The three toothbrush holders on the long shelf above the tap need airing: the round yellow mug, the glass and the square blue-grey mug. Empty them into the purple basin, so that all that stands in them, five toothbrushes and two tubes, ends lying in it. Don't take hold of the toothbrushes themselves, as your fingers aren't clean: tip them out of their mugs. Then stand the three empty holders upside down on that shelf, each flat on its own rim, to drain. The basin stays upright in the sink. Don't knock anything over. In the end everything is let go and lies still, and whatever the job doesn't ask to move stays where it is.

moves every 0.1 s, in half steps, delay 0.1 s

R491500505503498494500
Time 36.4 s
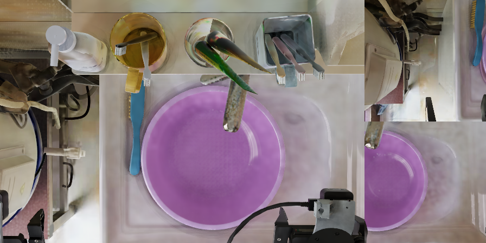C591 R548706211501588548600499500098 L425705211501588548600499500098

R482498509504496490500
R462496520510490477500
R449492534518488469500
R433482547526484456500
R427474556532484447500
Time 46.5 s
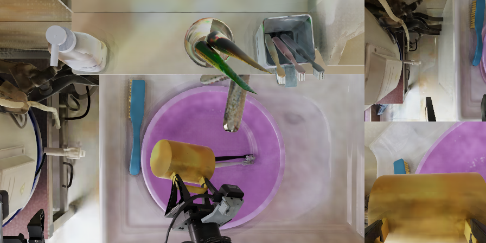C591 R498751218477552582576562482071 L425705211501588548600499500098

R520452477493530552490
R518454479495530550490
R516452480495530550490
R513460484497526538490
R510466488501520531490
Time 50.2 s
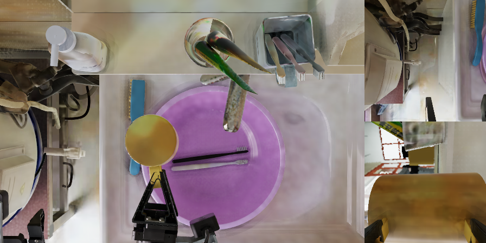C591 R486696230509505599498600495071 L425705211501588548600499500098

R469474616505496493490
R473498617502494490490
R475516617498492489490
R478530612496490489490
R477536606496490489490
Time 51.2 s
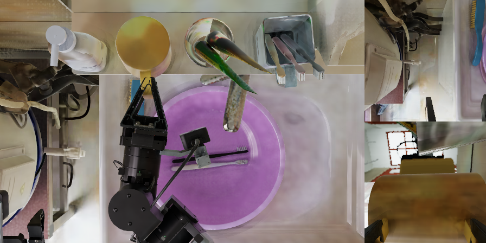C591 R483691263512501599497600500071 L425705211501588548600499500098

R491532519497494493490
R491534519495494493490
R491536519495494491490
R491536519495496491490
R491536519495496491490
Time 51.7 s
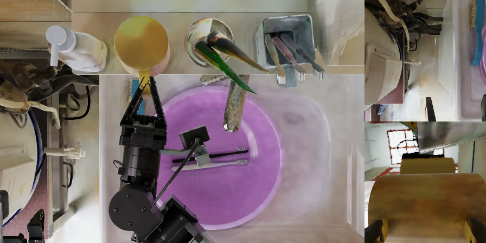C591 R483691264511500599496600500071 L425705211501588548600499500098

R491534515495496491490
R492524509497496493490
R495512503
R500508500
R502510500
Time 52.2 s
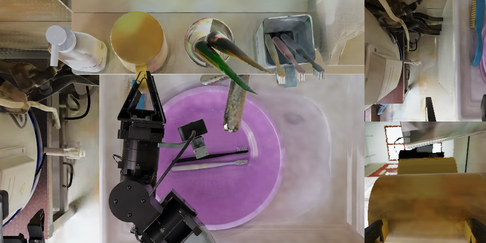C591 R482694266509501600499600499071 L425705211501588548600499500098

R502510500
R502506500
hold
hold
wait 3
R500500498500502502528
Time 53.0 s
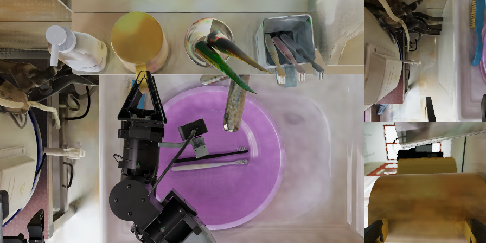C591 R482696266509502600500600498071 L425705211501588548600499500098

R500500500500502502528
R500500500500500502517
hold
hold
hold
R503500496500504500500
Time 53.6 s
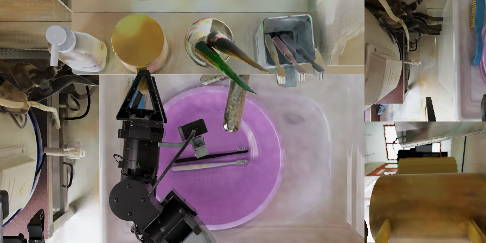C591 R482696266509502600500600498097 L425705211501588548600499500098

R505500493500508500500
R511500486500514500500
R516500478500520500500
R524500470500528500500
R523500459500534500500
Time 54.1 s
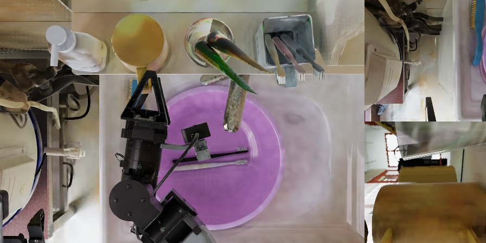C591 R485695265516502599500600499097 L425705211501588548600499500098

R525500450500538500500
R530500444500542500500
R544500445500530500500
R556500447500518500500
R581494453500506498500
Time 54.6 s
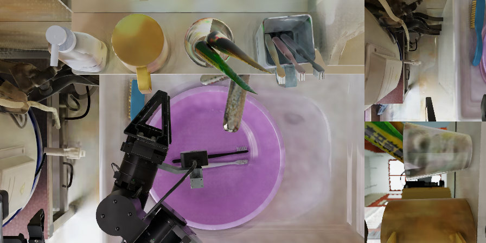C591 R489698257534502594501600498097 L425705211501588548600499500098

R603464459503498505500
R621448471505492505500
R632450489507488505500
R614466498506484503500
R589478500502480500500
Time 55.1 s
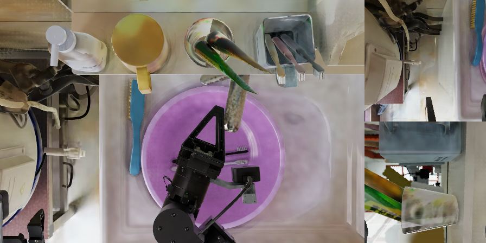C591 R512698252536502593501600497097 L425705211501588548600499500098

R555482500502480498500
R533480496502482498500
R513480494502486498500
R503480492502490498500
R502480490504494499500
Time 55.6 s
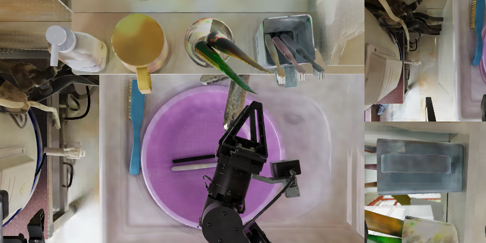C591 R523698254529503596501600496097 L425705211501588548600499500098

R504480489
R506480489
R506478489
R506478489
R503486492
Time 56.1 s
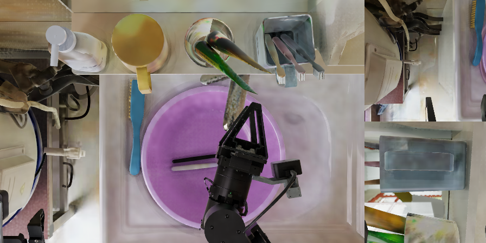C591 R523697253527502596502600497097 L425705211501588548600499500098

R503496496
R500502500
hold
hold
hold
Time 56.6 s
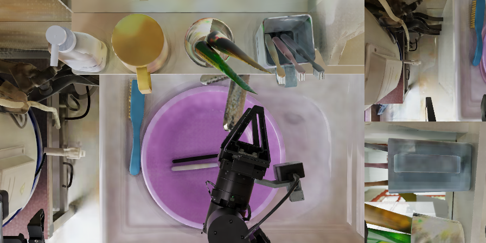C591 R523695253527501596502600498097 L425705211501588548600499500098

R503500509500496502500
R507502517500492502500
R516502535499482504500
R520504548499472506500
R523504555499462506500
R519504554499456506500
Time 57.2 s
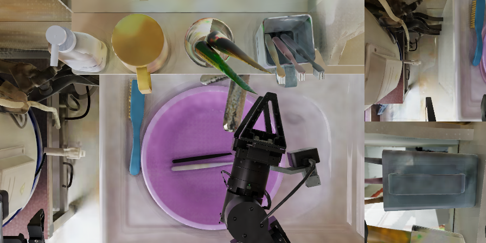C591 R529696259521502598501600498097 L425705211501588548600499500098

R511504543497454506500
R502504533497456504500
R492502521499462504500
R492500513499468504500
R489500506499476504500
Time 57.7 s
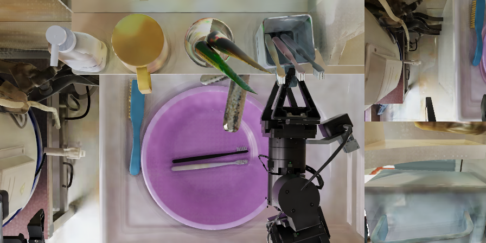C591 R536697267501503600501600497097 L425705211501588548600499500098

R489500504499482504500
R489500502499490504500
R492500501499494504500
R496500501
hold
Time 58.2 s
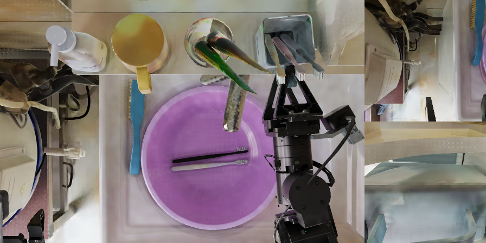C591 R535697267492503600501600497097 L425705211501588548600499500098

hold
hold
hold
hold
R500498500500500502462
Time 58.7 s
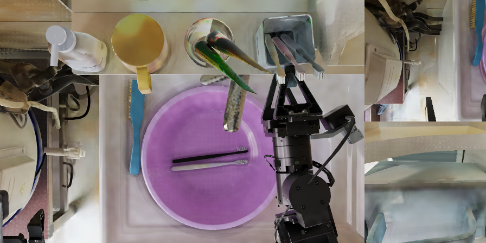C591 R535697267491503600499600497097 L425705211501588548600499500098

R500500500500500500462
R500498500500500500483
R500498500500500500490
R500498500500500500490
R502498500500500500490
R500492500
R500486498
R501476484503500496490
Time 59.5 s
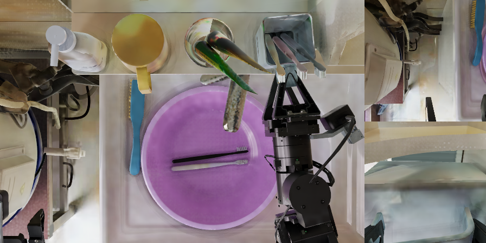C591 R535697267491504600499600496071 L425705211501588548600499500098

R500466467
R499468435505500495490
R501468405507500495490
R500476384505500495490
R497480380505502493490
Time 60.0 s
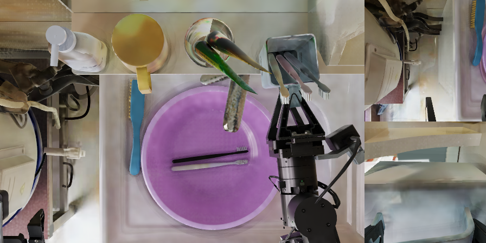C591 R536694257490506599500600494071 L425705211501588548600499500098

R498504386500506480490
R498526394494508466490
R501552401489512447490
R503564405487514435490
R506570408485516426490
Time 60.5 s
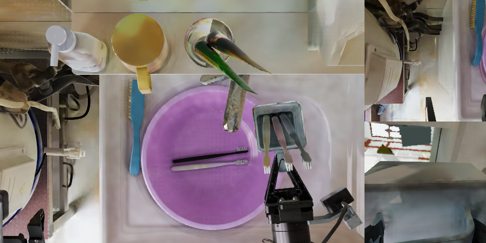C591 R533699233490513599516598489071 L425705211501588548600499500098

R510572410483518422490
R514572423486514420490
R519572436489512423490
R523576459489504423490
R521578475489496425490
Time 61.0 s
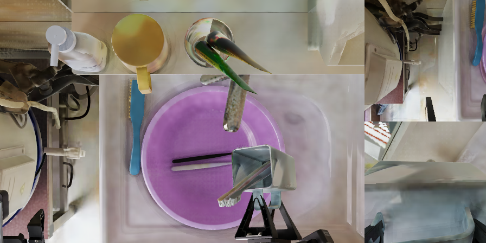C591 R531716215500529596559577477071 L425705211501588548600499500098

R517582487487488425490
R510586492483480424490
R503588492483476424490
R499590496481472426490
R495594495479470425490
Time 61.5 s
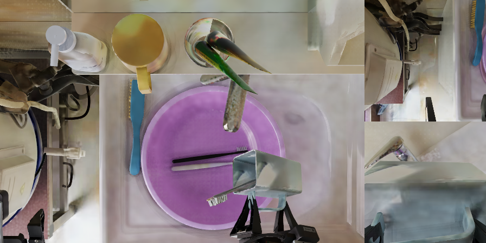C591 R533733212505538592588541478071 L425705211501588548600499500098

R494594497479470425490
R492582501482470428490
R491570505484472430490
R486548510489472435490
R483532515492472440490
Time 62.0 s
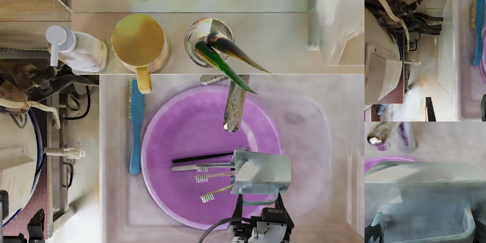C591 R532749212506549587600499493071 L425705211501588548600499500098

R483522517494470442490
R480516521496470442490
R475508524498470445490
R471504527498470445490
R468496531499470447490
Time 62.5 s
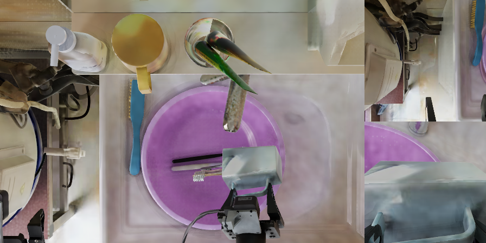C591 R529756215507552585593465513071 L425705211501588548600499500098

R466492533501470449490
R469484525501470449490
R473478518501470449490
R477462506503472450490
R481452495505472448490
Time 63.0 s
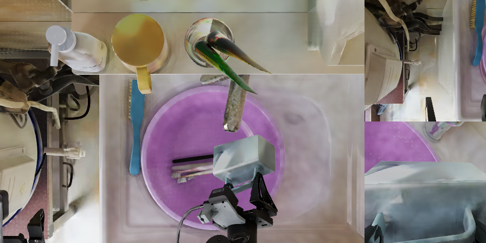C591 R525757218507553585574440531071 L425705211501588548600499500098

R482440487507472446490
R484424485511472449490
R486416487514474454490
R488416488514476456490
R492430490512482464490
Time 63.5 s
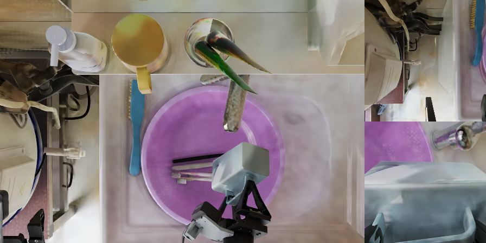C591 R523750213507553585544422545071 L425705211501588548600499500098

R492442497513488472490
R494456501511494482490
R495466503510498490490
R497470506511500496490
R495470505511500498490
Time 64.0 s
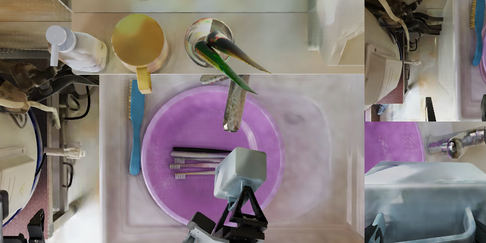C591 R522745212507550586528416547071 L425705211501588548600499500098

R495472505510502500490
R495472505510502500490
R495474505508502501490
R497482504506502501490
R498490502
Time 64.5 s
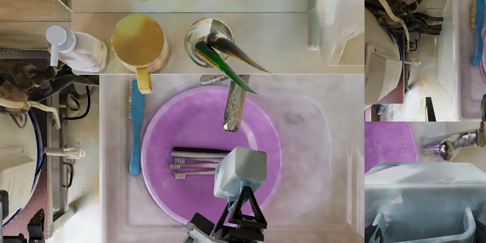C591 R522742212508547588527414544071 L425705211501588548600499500098

hold
hold
hold
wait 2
R502492500502496498490
R506480499507494495490
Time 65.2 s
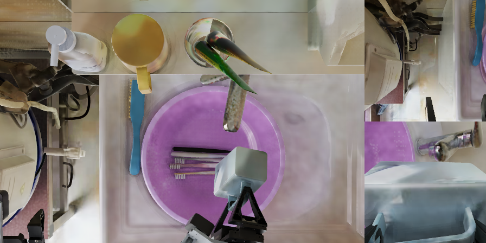C591 R521741213508546588528414542071 L425705211501588548600499500098

R518456499518490489490
R531440497524488480490
R546438494528486468490
R550444493528484458490
R552448507526486454490
